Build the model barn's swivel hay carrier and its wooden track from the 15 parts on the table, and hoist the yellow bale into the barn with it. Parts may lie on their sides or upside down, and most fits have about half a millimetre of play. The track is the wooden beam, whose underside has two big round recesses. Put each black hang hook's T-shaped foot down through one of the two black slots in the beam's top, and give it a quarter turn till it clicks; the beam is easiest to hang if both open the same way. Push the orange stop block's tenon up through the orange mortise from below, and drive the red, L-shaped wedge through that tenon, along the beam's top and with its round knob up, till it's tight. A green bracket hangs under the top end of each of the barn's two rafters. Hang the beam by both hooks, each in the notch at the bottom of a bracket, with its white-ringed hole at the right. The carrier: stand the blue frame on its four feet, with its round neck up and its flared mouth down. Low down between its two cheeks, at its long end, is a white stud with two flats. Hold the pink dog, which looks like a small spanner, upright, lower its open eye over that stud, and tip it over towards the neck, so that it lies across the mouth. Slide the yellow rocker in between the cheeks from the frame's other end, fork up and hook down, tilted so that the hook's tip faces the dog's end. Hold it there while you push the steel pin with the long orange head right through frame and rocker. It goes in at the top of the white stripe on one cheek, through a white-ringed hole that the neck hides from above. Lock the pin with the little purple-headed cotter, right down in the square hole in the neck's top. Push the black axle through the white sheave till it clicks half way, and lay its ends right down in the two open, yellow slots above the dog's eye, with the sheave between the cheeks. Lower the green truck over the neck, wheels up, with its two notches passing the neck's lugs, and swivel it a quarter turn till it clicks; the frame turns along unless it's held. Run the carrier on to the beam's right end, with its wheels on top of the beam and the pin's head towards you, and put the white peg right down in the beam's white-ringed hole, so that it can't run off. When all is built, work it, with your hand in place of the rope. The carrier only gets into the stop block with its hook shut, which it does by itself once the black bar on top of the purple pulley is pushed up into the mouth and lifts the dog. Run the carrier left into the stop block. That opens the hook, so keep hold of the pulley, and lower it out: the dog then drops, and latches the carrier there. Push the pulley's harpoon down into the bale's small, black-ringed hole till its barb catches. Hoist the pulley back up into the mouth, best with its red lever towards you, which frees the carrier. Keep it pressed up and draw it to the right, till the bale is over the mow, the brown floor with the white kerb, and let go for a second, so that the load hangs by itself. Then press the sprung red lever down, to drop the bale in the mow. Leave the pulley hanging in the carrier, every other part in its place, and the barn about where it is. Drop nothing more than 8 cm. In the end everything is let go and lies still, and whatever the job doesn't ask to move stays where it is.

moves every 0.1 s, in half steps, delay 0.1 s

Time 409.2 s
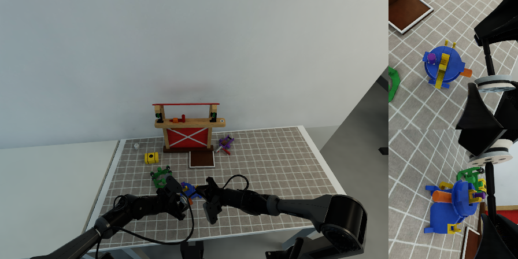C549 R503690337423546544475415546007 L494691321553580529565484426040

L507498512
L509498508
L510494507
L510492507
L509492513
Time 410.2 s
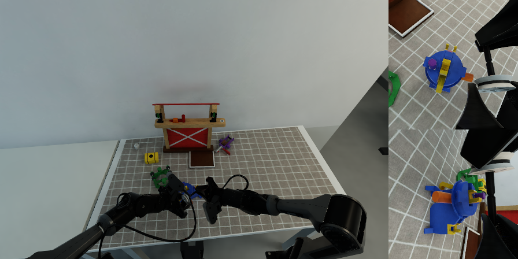C549 R502690337423546544475415546007 L495691323553580530566484426040

L517494520
L517494520
L516494518
L516494518
L517494520
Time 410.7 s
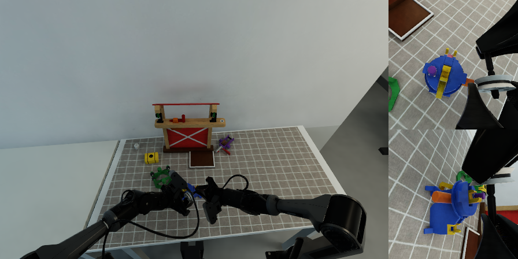C549 R502690337423546544475415546007 L497691325553580530565484426040

L516494518
L517494520
L518494521
L516494518
L513494515
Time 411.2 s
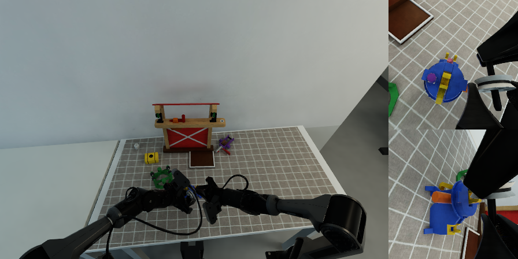C549 R502690337423546544475415546007 L499691327553580529565484426040

L509494513
L508492511
L506492511
L504494509
L504494509
L504494509
L504494509
L504494509
L504492509
L504494509
L504494509
L503494508
L503494508
L503494508
L503494508
L503494508
L503494508
L503494508
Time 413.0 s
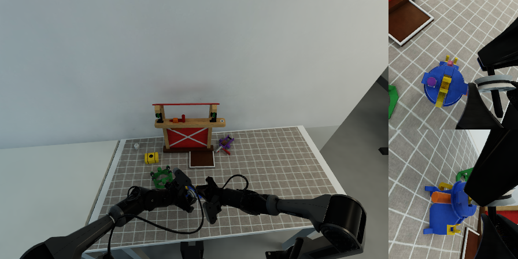C549 R502690337423546544475415546007 L500691328553579530566484426040

L504494505
L504494505
L502494503
L502496503
L502496503
L502496503
L502496503502500499514
L502496503502500499512
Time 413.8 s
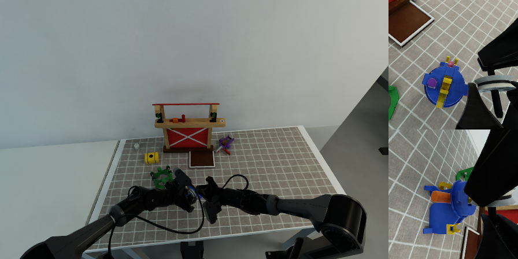C549 R502690337423546544476415546007 L501691328553579530566484426041

L488480497502500499510
L473472483
R502500503 L465466473
R502500503 L462464469
R504502502 L473478473
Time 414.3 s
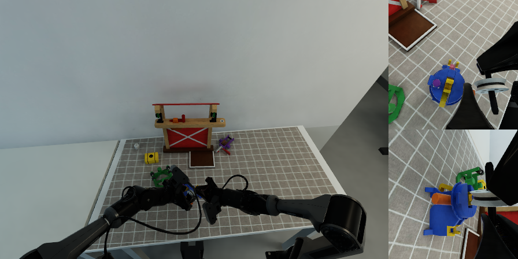C549 R502690336422546543475415546007 L499686328554578533566485426051

R502500503 L482492479495500504500
L488502484
R504502502 L491504487
R502502503 L492504486
R502502503 L492502486
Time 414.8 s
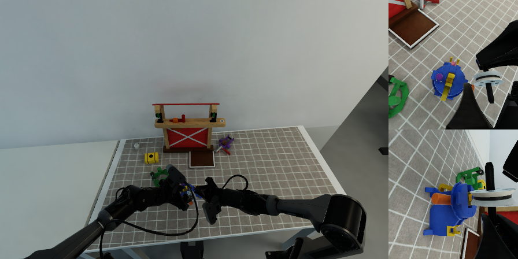C549 R502690336422546543475415546007 L496683327553578533567485427051

R504502502 L492502486
R504502502 L492502486
R502502503 L492502486
R504502502 L492502486
R504502502 L494502485
R504502502 L494502485
R504502502 L494502489
R504502502 L494504489
R502502503 L496504491
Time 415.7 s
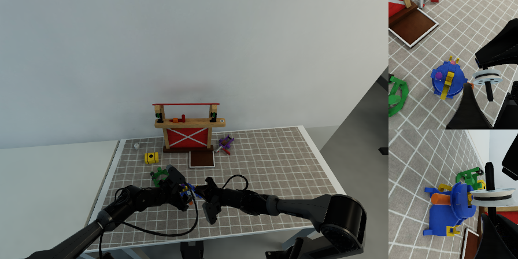C549 R502689336422545543475414546007 L496683327553578533567485427051

L496502491
L496502491
L496502491
L496502491
L496504491
L497502492
L496502495
L496502495
L498502497
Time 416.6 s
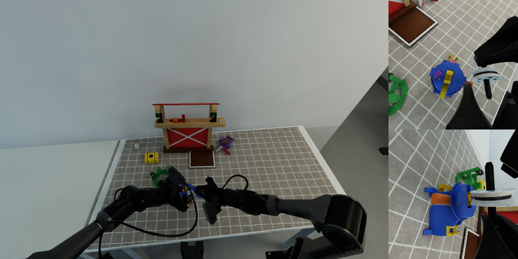C549 R502689336422545544476414546007 L496683326553579532566485427051

L498502497
R504506509487512502495 L463504507495488504500
R507510517474522505495 L429506518492474509500
R511516524458534506495 L386510527490458513500
R511520529449542508495 L362514532489446518500
R513526528444546509495 L349516532491442519500
R515530527443548510495 L344516528491440519500
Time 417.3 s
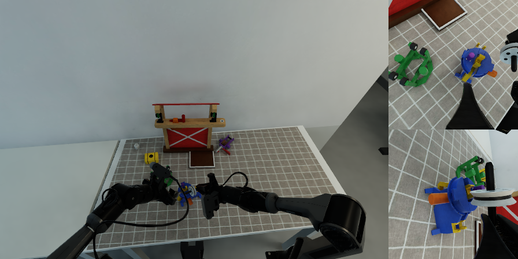C549 R504691340428552547489425566007 L478684331539583539583487445051

R515532524443550510495 L355516520495446516500
R515530521443552510495 L370518512495452516500
R515530517443552510495 L393516507497462512500
R515530514444552512495 L409516505498470511500
R513530510444552512495 L444514499498482507500
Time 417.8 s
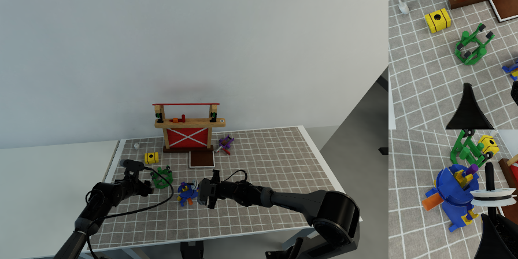C549 R507697344441565548521455587007 L452684338515586548597496477051

R513530508446554510495 L474514495498492504500
R512528506447554509495 L491512494
R512528503449554508495 L495512494
R512528503450554507495 L496510495
R513528501450554507495 L498510494
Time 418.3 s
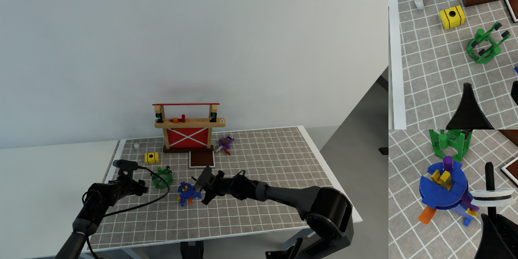C549 R510702345453578542556489582007 L447685338510587549598498483051

R510528497450556510495 L499510496
R511528494450558510495 L499510496
R508528491450558507495 L498510494
R508526491452556506495 L498510494
R507524490456550505495 L496510495
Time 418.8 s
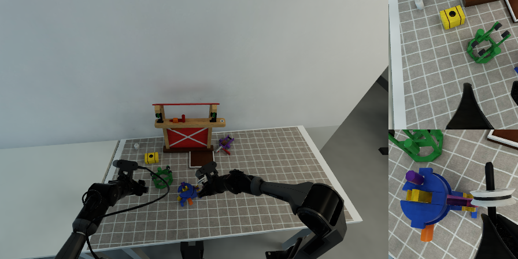C549 R513707344463587532584516552007 L447685338510587549598498483051

R506522488461546504495 L496510495
R503520488467538502495 L498510494
R502518489471532501495 L499510496
R501512492482518499495 L499510496
R501508494489508498495 L498510494
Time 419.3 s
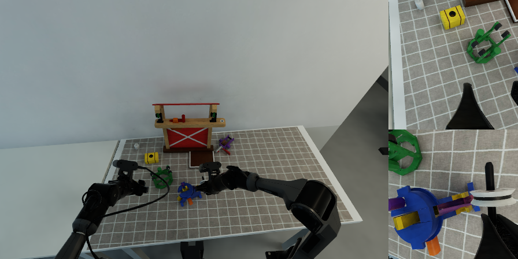C549 R514710342469592522594527521007 L447685338510586549598498483051

R499504496 L498510494
R500504497 L496510495
R500506497 L496510495
R500506497 L498510494
R499506496 L499510496
R499504496 L499510496
R499504496 L498510494
R499504496 L498510494
R499504496 L498510494
R499504496 L496510495
R499504496 L496510495
R499504496 L499510496
R499504496 L499510496
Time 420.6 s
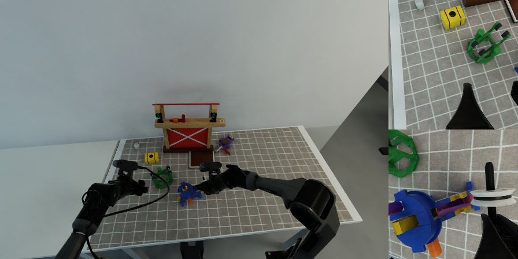C549 R514710342470593520595527518007 L447685338510586549598498483051

L499510496
L496510495
L496510495
L499510496
L499510496
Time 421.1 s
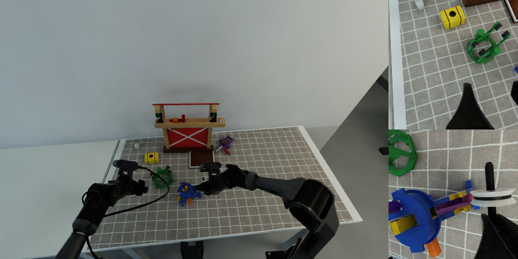C549 R514711342470594519595527518007 L447685338510586549598498483051

L499510496
L496510495
L496510495
L499510496
L499510496
R495500496 L499510496
R488500491502498499495 L496510495
R488500491 L498510494
R490500493 L499510496
R495500496 L499510496
R495500496 L496510495
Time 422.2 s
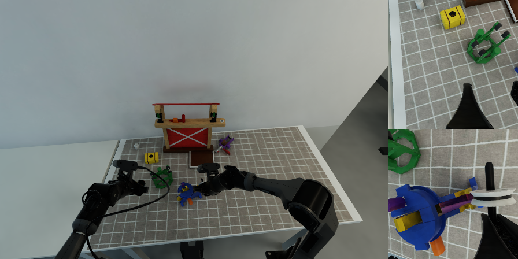C549 R512711341470593519595527519007 L447685338510586549598498483051

R495500496 L496510495
R495500496 L499510496
R499500496 L499510496
R500500493 L499510496
R501500492 L498510494
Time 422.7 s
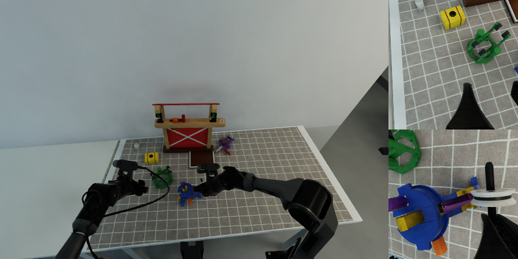C549 R512711340470594519595526518007 L447685338510586549598498483051

R502500489 L498510494
R503500490 L496510495
R503500490 L496510495
R498498491 L499510496
R496498491 L499510496
R497498492502492499495 L499510496
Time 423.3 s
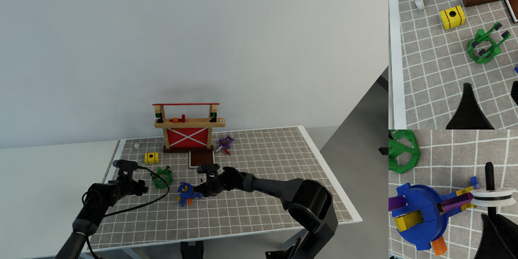C549 R512711340471594519595526517007 L447685338510586549598498483051

R499498496502484499495 L498510494
R502498499502478499495 L498510494
R500498500502474499495 L498510494
R498500501500474500495 L499510496
R494500499500474500495 L499510496
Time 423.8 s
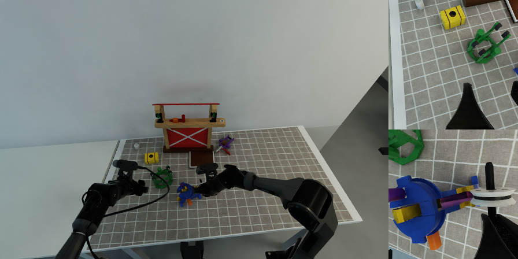C549 R512710340469594516592525528007 L447685338510586549598498483051

R492500499500480500495 L496510495
R489500496500484500495 L496510495
R490500493500490500495 L499510496
R490502493 L499510496
R488502491 L499510496
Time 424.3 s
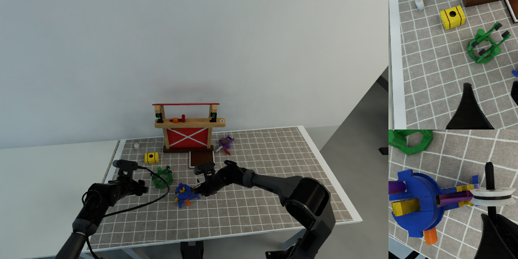C549 R511710340467594513589526539007 L447685338510586549598498483051

R487500490 L498510494
R488500491 L498510494
R490500493 L498510494
R490500493 L499510496
R490500493 L499510496
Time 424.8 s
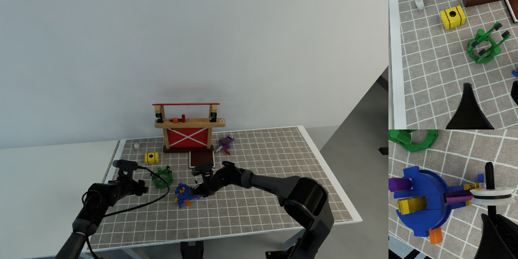C549 R509711339467594512588526540007 L447685338510587549598498483051

R494500495 L498510497
L498508497
L498508497
L500508497
L500508497
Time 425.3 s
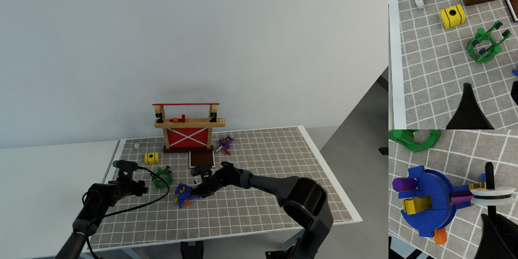C549 R507710338467593512588526539007 L446685338510587549599498483051

L499506498
L499506498
L499506498
L499506498
L499506498
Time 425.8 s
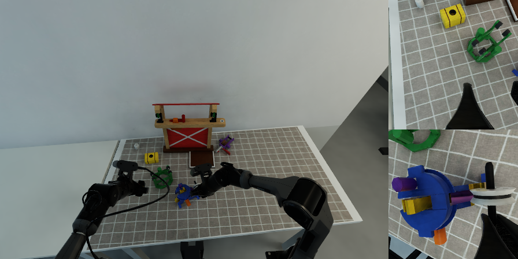C549 R507710338467594512588526540007 L446686337510587549599498483051

L499506498
L499506498
L499506498
L499506498
L500506497
L499504498
L499504498
L500504500
L500504500
hold
L499504498
L499504498
L500504500
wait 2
R497500500
R494500499503500500495
R492498499
R488498497503496500495
R486498498
R484496499504496502495
R487498499
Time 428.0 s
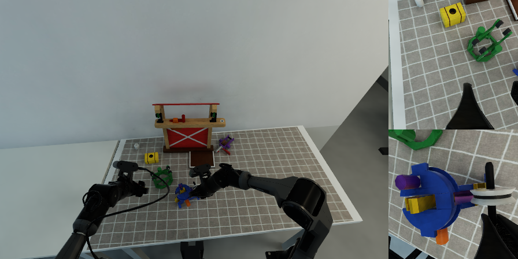C549 R506711337467594512588525540007 L446686337510587548599498483051

R491498502
R492496503
R492496503
R492496503
R494498505
R494496505
R495496504
R495496504
R495496504
R495496504
R495496504
R495498504
R496498505
R498498504
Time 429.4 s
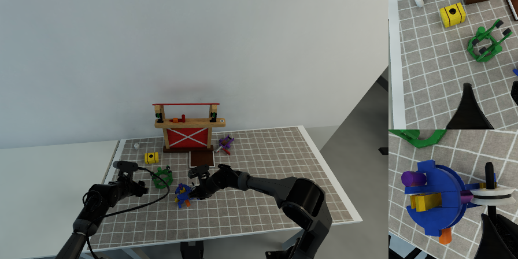C549 R505711337467594513587525542007 L446686337510587548599498483051

R498498504
R498498504
R498498504
R498498504
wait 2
R497500500501502502495
R496498495501506502495
R496504495
R498512494
R501516494
R504518495
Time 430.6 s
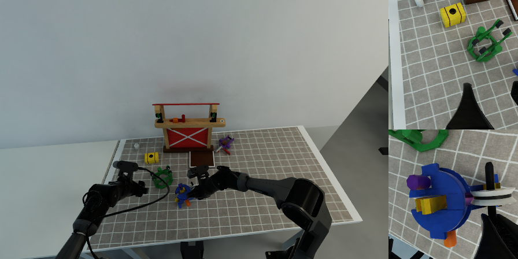C549 R504711337466593515588526540007 L446686337510587548599498483051

R505516496
R509516498
R510516500
R512518499
R508520494
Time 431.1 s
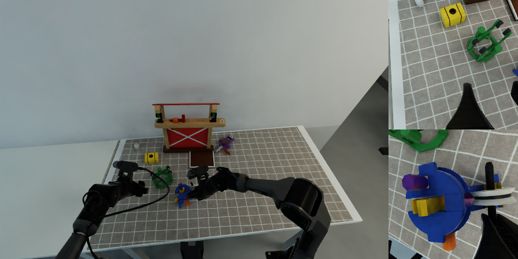C549 R504712337466593515588526541007 L446686337510587548599498483051

R504522492
R504518492
R505516494
R506514491
R507512492
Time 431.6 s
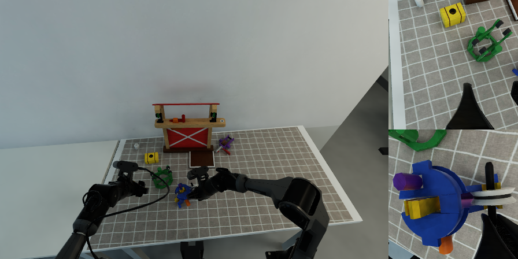C549 R504713337466593516588525541007 L446686337510587548599498483051

R507510492
R507510492
R506510491
R507510492
R507510492
R506510491
R507510492
R507510492
R507510492
R507510492
R507510492
R507510492
R500500500500500500495
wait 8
R500500500500500500514 L464494499498484501500
R500502500500500500512 L429486498500468500500
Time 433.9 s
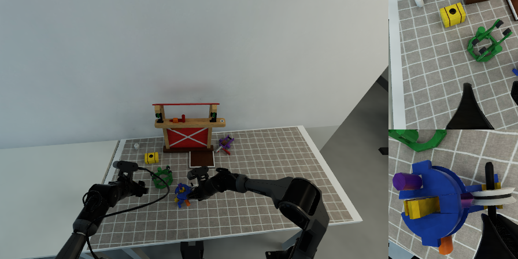C549 R504713337465592516588526540008 L446686337510587549599498483051

R504494499500500500508 L398482490500454500500
R509486498 L388476483500450500500
R512476496 L401474481500454500500
R515466497 L417474479500460500500
R520446493 L451480484502476499500
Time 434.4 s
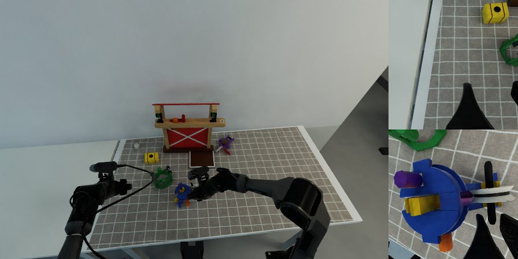C549 R504712337466593516588526541018 L427685336495588548599498513051

R524432492 L476484491503488500500
R509420508511502494500 L492486496
R489412526520504487500 L499488498
R449426555535508487504 L500488500
R418444571545510487500 L500488500
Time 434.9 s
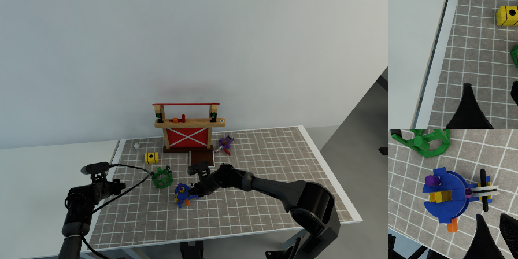C549 R504700338469593521589520542019 L422684334491588547598499521051

R388472578548510494506 L499488498
R373488577550508500500 L499488498
R367498569546506506505 L499488498
R364502561543502511500 L500488500
R379510555535500514500 L500488500
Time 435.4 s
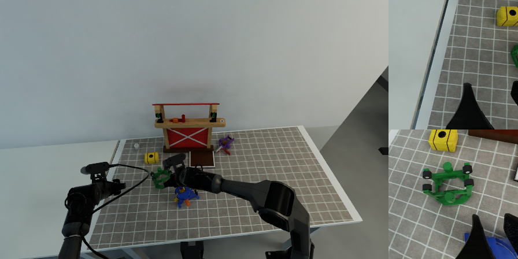C549 R481698353473582550591504542027 L422684334491588547598499521051

R394514548529500513500 L500490500
R424518549520500510500 L500490500
R447518549514500509500 L500492500
R472506536508500507500 L499492498
R487492522506502505500 L499492498
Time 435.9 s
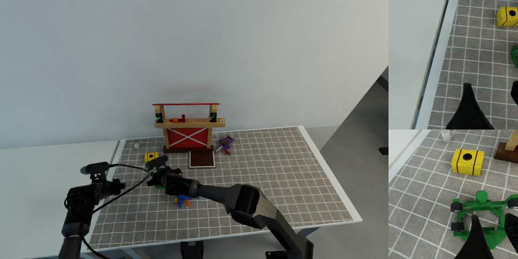C549 R463705361469572561590502543028 L422683334491587548598499521051

R496484515505502504500 L500492500
R498480511 L500492500
R498482511 L500492500
R500482510 L500492500
R500482510 L500492500
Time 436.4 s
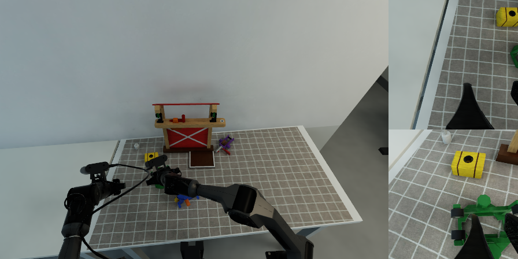C549 R462706363468572562590502543028 L422683334491587548598499521051

R500484510 L500492500
R500482510 L500492500
R500482510 L499492498
R500484510 L500492500
R500484510 L500492500
R500482510 L500492500
R500482510 L500492500
R500484510 L500492500
R500484510 L500492500
R500484510 L500492500
R500482510 L500492500
R499482508 L500494500
R498484507 L500496500
R498484507
R500486507
R500486507
R500486507
R499486506
R499488506
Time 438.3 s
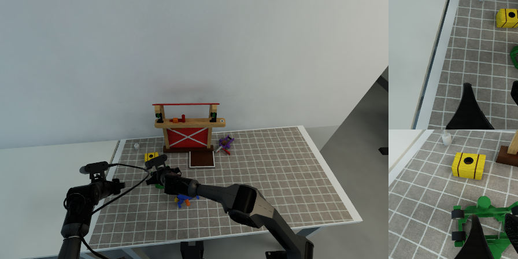C549 R462706363468571563590502543028 L422682334491587548598498521051

R499486506
R500486507
R500488507
R500486507
R499486506
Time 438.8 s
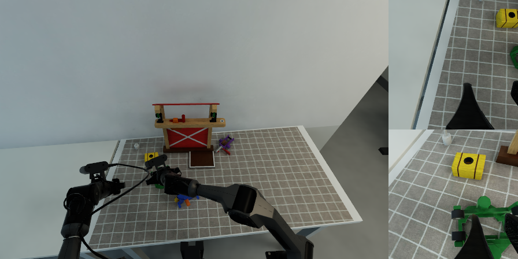C549 R462706363468571563590502543028 L422682334491587548598498521051

R499488506
R499488506
R500486507
R500488507
R494496519
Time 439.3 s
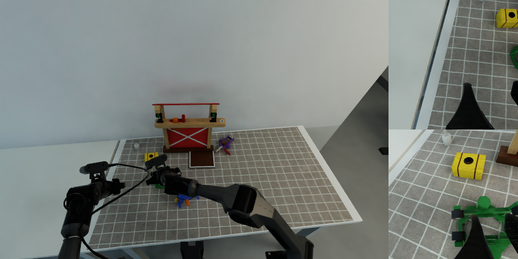C549 R462706363468571563590502543028 L422682334491587548598498521051

R489506528
R485510533
R490510527
R492508523
R491504519
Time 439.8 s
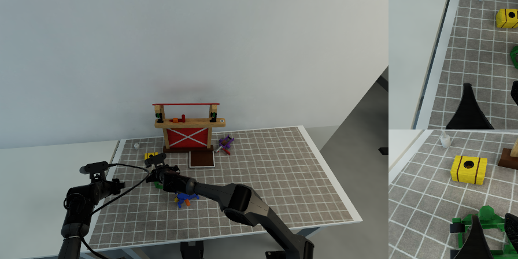C549 R460708368468571563590502543028 L422682334491587548598498521051

R491502519
R493502515
R493502515
R493502515
R495502514
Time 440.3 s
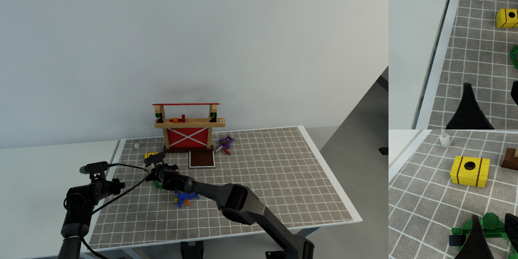C549 R458711370468571563590503543028 L422682334491587548598498521051

R498498511
R500494507
R499492506
R498492504
R498492504
R498492504
R498490504
R500490503
R500492503
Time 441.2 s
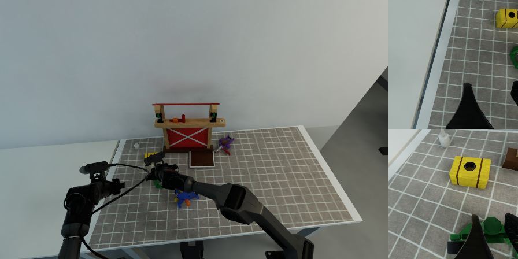C549 R458712371468571563590503543028 L422682334491587548598498521051

R500492503
R500492503
R500492503
R501492504
R501492504
R500492503
R500492503
R500492503
R500492503
R500494503
R501496502
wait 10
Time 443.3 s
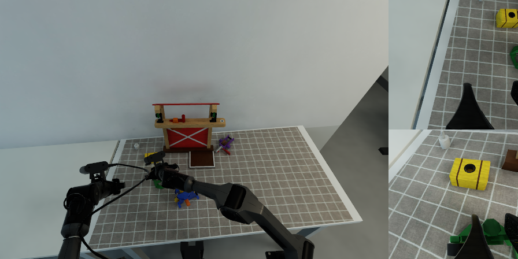C549 R458711372468570563590503543028 L422682334491587548598499521051

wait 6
R498502497
R497504492
R497504492
R499502496
R498500497
R498500497
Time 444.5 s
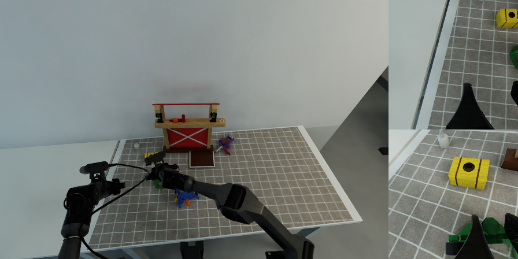C549 R458712372468571563591503542028 L422682334491587548598499521051

R498500497
R496498495
R496498495
R498498497
R496498495
R496498495
R498498497
R498498497
R498498497
R498500497
R496500495
R496500495
R496500495
R496500495
R496500495
R498498497
hold
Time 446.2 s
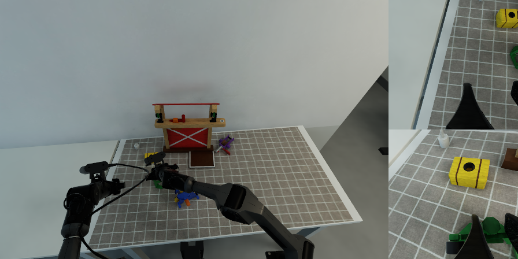C549 R458711371468570563591503542028 L422682334491587548598499521051

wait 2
R498500501
hold
R498500501500500500473
R498500501500500500473
R498500501500500500484
R498500501500500500484
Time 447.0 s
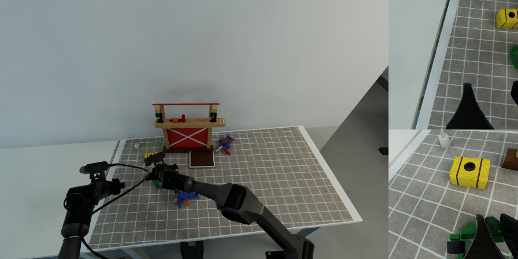C549 R458711371468570563590503543018 L422682334491587548598499521051

R498500501500502500484
hold
hold
hold
hold
hold
